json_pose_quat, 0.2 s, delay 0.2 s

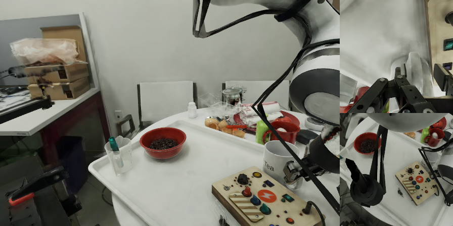R 631 -257 67, 26 41 -87, -84 54 0, 45. Camera 159 -362 425, 60 70 -39, 74 -67 -8
{"arm": {"position": [0.631, -0.257, 0.067], "rotation": [0.221, -0.464, 0.849, 0.124], "gripper": 0.045}}

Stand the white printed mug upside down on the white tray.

{"arm": {"position": [0.639, -0.255, 0.061], "rotation": [0.226, -0.462, 0.848, 0.124]}}
